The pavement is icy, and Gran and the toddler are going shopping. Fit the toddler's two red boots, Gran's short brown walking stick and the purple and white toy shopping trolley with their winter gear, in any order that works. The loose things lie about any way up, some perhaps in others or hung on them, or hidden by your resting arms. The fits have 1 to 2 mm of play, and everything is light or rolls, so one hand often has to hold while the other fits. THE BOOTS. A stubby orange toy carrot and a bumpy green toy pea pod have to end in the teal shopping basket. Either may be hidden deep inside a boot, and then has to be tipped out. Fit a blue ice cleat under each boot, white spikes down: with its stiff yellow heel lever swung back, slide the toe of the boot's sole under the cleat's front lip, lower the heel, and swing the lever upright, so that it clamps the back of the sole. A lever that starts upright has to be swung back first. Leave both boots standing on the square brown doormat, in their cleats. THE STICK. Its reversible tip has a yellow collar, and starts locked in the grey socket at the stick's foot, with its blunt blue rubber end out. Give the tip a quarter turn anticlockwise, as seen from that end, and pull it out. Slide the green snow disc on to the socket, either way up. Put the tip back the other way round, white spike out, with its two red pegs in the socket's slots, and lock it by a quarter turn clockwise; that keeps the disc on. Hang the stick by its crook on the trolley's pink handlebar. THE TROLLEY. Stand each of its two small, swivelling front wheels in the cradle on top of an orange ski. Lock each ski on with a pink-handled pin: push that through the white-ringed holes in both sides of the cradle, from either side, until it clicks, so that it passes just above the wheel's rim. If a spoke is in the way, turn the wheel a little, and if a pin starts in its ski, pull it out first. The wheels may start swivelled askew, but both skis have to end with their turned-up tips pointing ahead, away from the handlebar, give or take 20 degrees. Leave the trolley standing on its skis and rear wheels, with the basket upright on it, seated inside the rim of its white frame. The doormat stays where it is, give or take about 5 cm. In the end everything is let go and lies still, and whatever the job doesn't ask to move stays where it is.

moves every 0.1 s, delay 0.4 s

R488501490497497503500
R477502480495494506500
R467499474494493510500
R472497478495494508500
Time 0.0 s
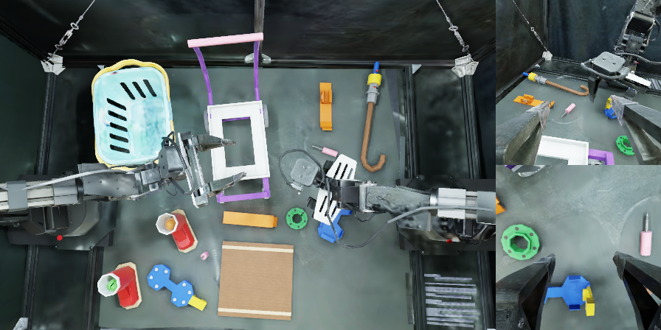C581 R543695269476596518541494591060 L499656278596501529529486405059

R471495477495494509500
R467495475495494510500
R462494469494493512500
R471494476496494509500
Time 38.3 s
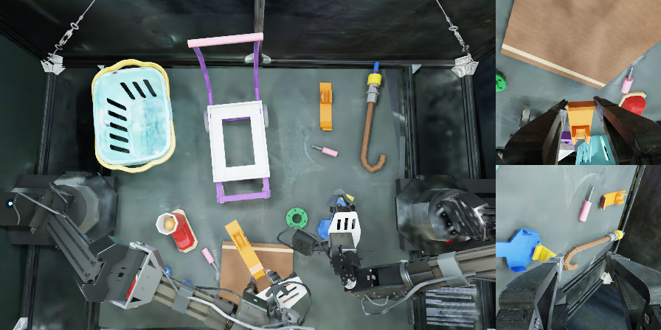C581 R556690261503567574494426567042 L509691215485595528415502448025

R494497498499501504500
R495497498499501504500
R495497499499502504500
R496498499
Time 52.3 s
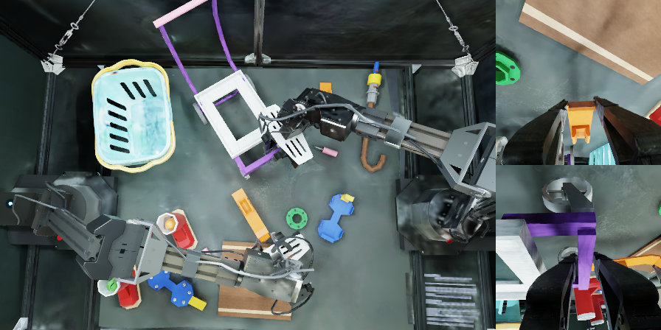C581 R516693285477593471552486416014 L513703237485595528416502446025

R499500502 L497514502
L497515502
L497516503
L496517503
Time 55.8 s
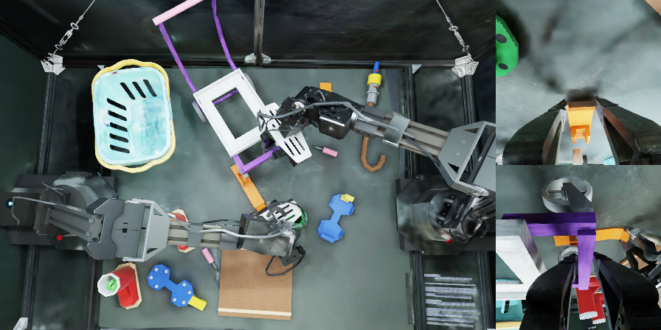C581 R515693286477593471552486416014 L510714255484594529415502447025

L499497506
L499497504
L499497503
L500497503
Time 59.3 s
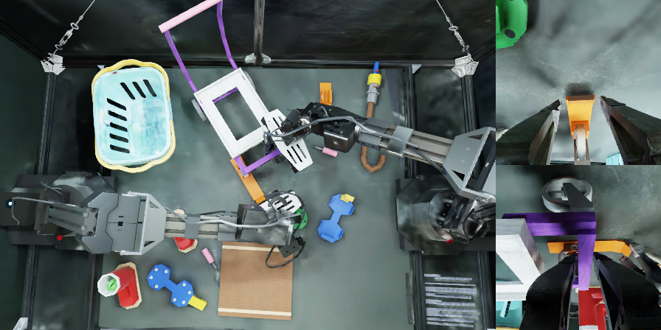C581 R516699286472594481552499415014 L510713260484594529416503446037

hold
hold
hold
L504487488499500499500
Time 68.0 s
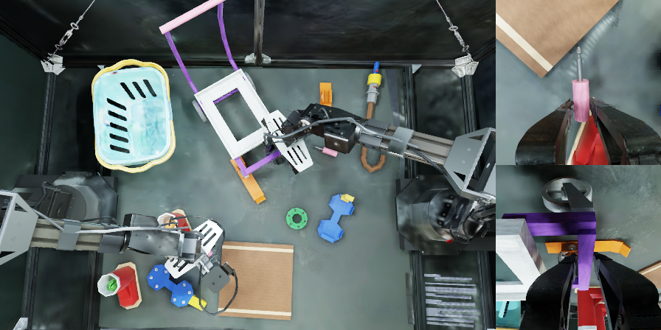C581 R516699285472594481552498415014 L475709230518597485437499422013

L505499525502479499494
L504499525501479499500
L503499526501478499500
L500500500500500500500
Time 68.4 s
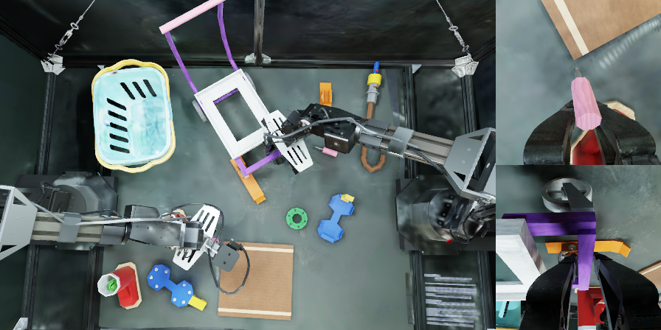C581 R516699285472594481552498415014 L476708237520598492461500408000

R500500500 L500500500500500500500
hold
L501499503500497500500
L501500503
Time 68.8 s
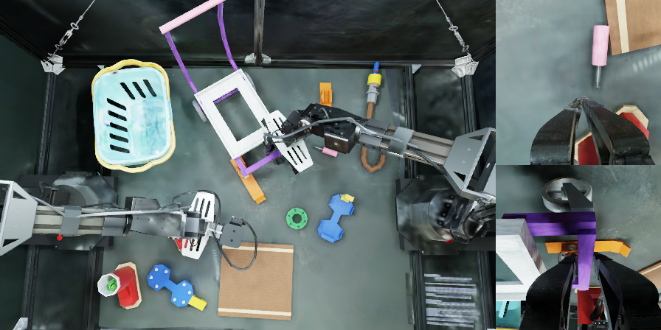C581 R516699285472594481552498415014 L477709244521598497480501402000

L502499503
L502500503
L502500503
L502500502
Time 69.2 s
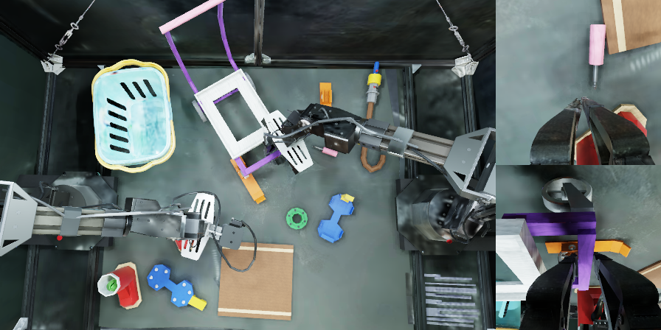C581 R516699285472594481552498415014 L476709242520598496479501402000

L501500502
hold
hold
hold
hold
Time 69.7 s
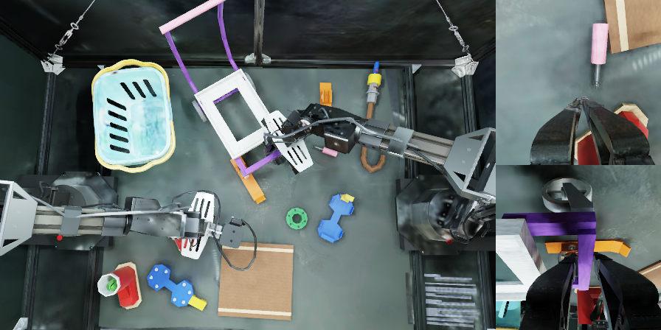C581 R516699285472594481552498415014 L476709243520598497480501402000

hold
L503498498498492501514
L505496497497484502506
L506495496497480504500
L505495496497480504500
L505495495497480504500
L505495494497480504505
L505495494497480505506
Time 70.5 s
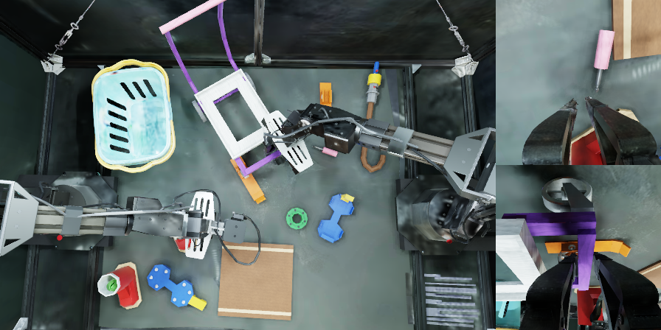C581 R516699285472594481552498415014 L478708243519598497498498400003

L504494494498481505505
L505494493498481504500
L505494494498481504500
L504494494498480504500
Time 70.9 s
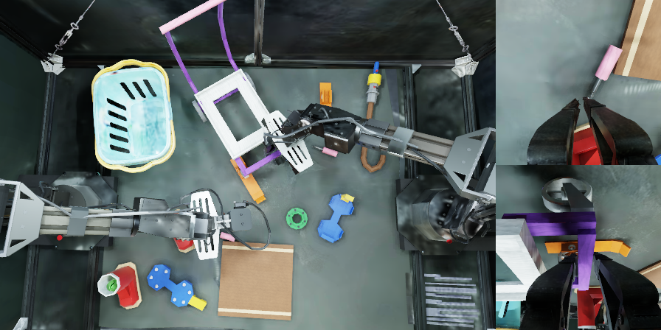C581 R516699285472594481552498415014 L480706242515599498526494404005

L504494493498480504500
L504493493499480504505
L504493493499481505505
L504493493500481504505
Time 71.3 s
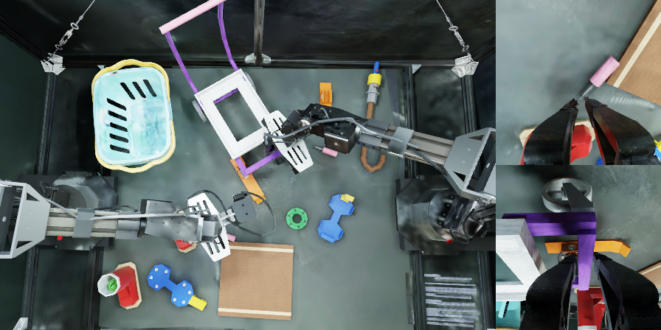C581 R516699285472594481552498415014 L481704241511599499548494413006

L505493494500480504500
L504493494500480504500
L504493494500481504500
L504493494500481504500
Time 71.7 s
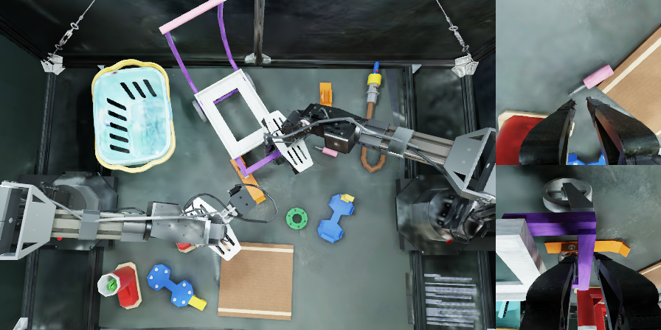C581 R516699285472594481552498415014 L483701239505600499573496432011

L503492494501480504500
L503492494501480504505
L503492495501480504505
L503492495501480504500
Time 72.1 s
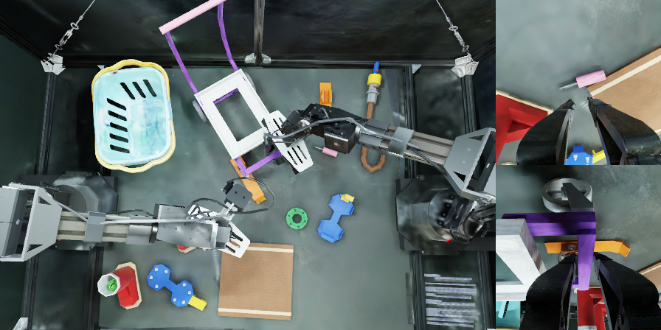C581 R516699285472594481552498415014 L485699238501600500589499455012

L503492495502480504500
L503492494502481503500
L502493494502481503500
L503492495503480503505
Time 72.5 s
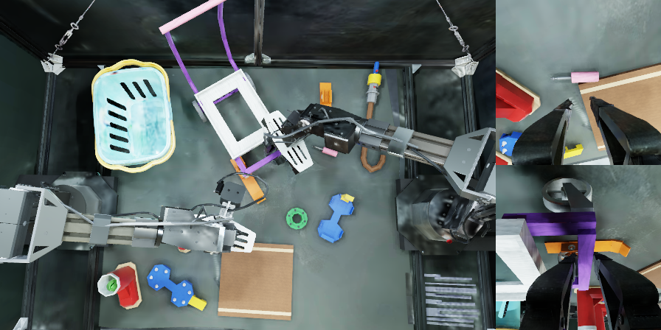C581 R516699285472594481552498415014 L487697237496600500598504482017

L502493496503480504505
L502494495503481504506
L502495495503481504500
L502496495503480503500
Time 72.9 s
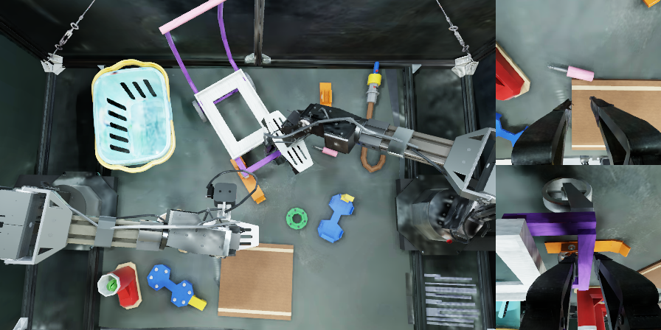C581 R516699285472594481552498415014 L489694235492600501599508510019

L502497495503480503500
L502498495504480503506
L501499495504481504506
L501501496504481503507
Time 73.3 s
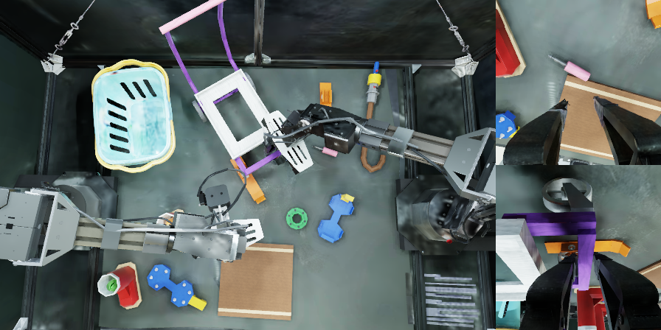C581 R516699285472594481552498415014 L490693235488599501594511534024

L501503496505480503500
L501505495505480503506
L502506495505480503500
L501508495505481503507
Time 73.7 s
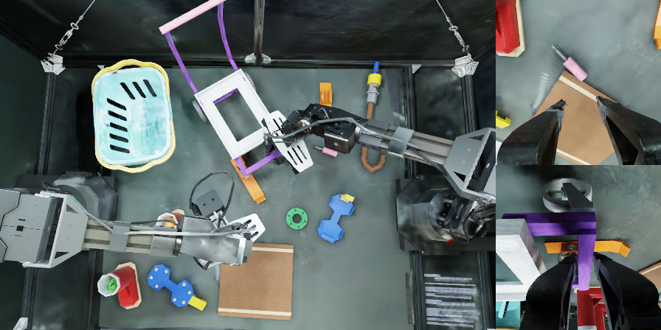C581 R516699285472594481552498415014 L492693234484599502578512561031

L501510496505481503506
L500510495505482503508
L500509496504485503505
L500506496504488502500
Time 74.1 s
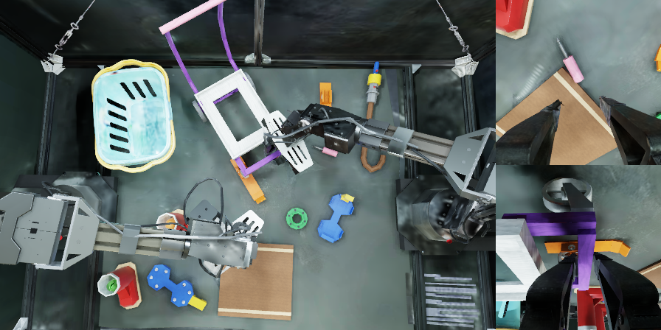C581 R516699285472594481552498415014 L493696234481598503558509581039

L500506496503489502506
L499506495503489502506
L499506496504489502500
L499504495503492502500
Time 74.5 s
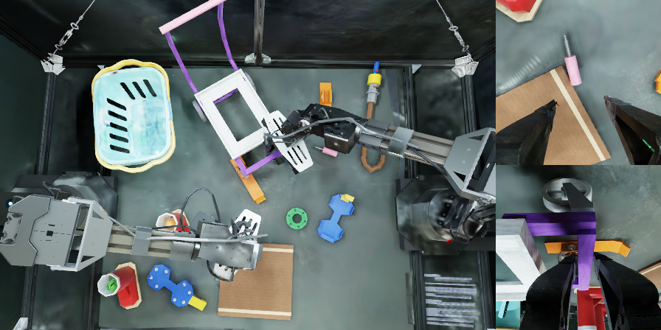C581 R516699285472594481552498415014 L494700234477597503538506592046

L498500495501496501500
L498498496
L498498496
L498498497
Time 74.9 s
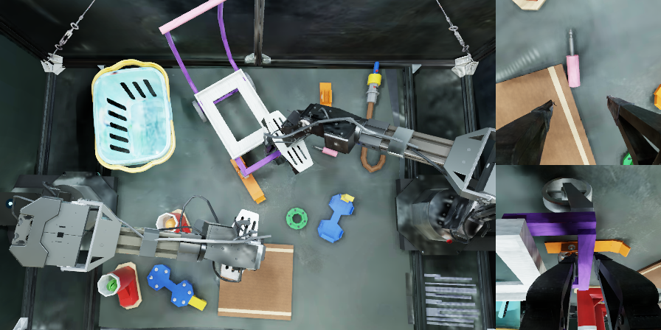C581 R516699285472594481552498415014 L495703234475597504524502597051

L498498497
L498498497
L498498498
L499498499
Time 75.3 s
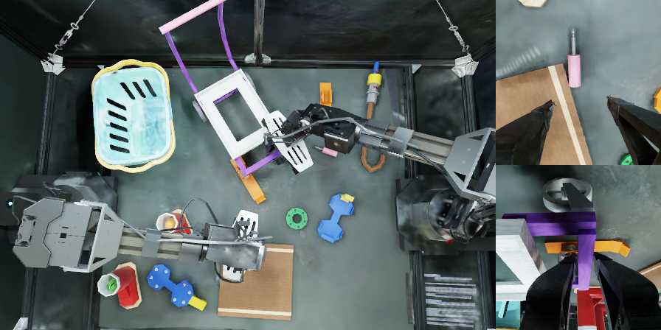C581 R516699285472594481552498415014 L495704233475597504523502597051

L499498499
L500498500
hold
L499507506
L498513510
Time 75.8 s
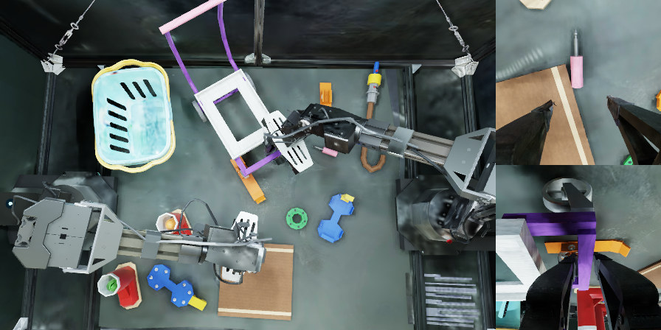C581 R516699285472594481552498415014 L494703233474597504524502597051

L497515512
L496516513
L496517511
L495517509
L495515507
L496513507
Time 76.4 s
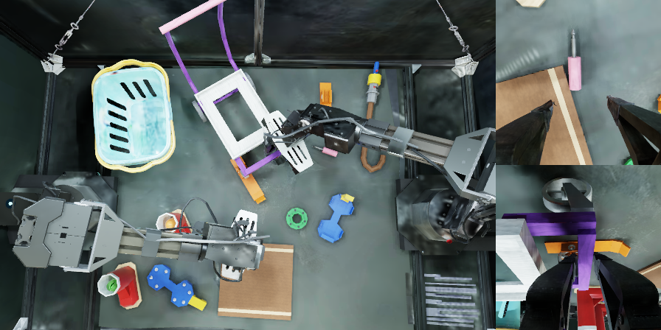C581 R516699285472594481552498415014 L495706234476597504524502597051

L495514506
L494515506
L495514505
L496512505501500502490
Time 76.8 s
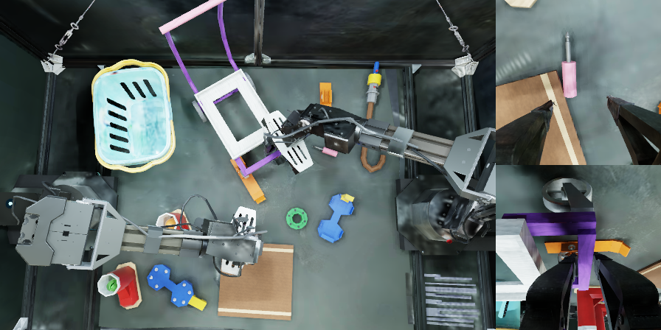C581 R516699285472594481552498415014 L494709235476597504523502597051

L496508505501500502490
L496508505501500502494
L496507505
L495507504
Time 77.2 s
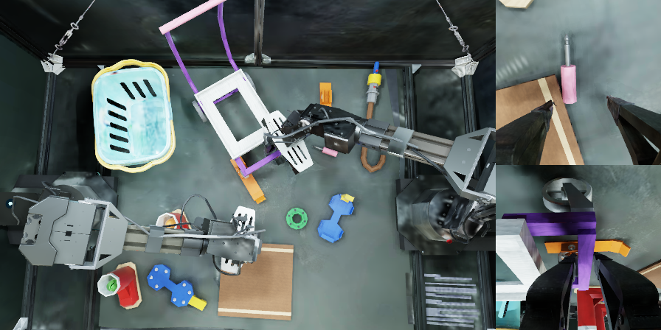C581 R516699285472594481552498415014 L494712236476597504524502597048

L496507504
L497505504500500502490
L498503503500500501490
L499502502500500501494
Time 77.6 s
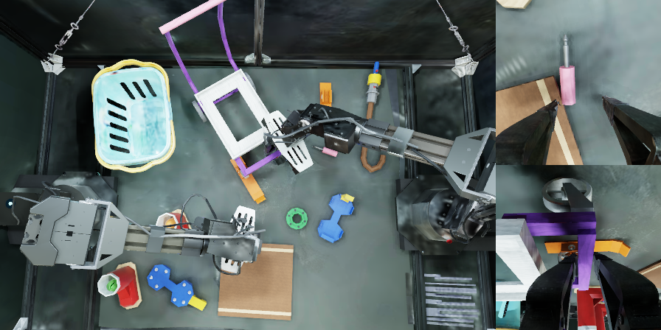C581 R516699285472594481552498415014 L493712236476597504524502597042

L500501503
hold
hold
L500500502500500500491
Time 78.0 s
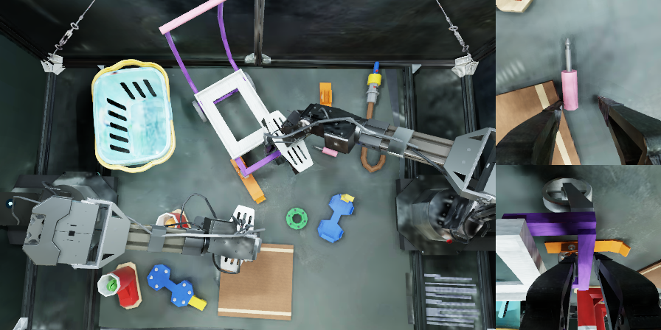C581 R516699285472594481552498415014 L493713236475597504524502597033

L500500502500500500491
L500500502500499500495
hold
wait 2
L500500499500500500494
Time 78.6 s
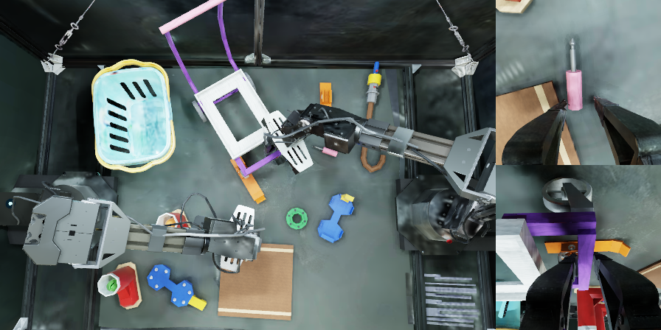C581 R516699285472594481552498415014 L493713237475597504524502597025

L500500499500500500494
hold
hold
hold
hold
